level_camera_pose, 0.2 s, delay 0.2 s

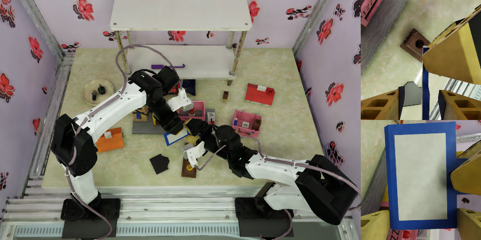R 29 806 408, -75 31 58, -17 -94 29, 61. L -16 778 409, 40 91 -13, 49 -33 -81, 34. Camera 952, 0 87 49, 100 0 0
R507702352425531558483406529061 L496694352540591487549467419034

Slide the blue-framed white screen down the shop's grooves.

R507702352425531558483406529020 L496693352541591489549468419034
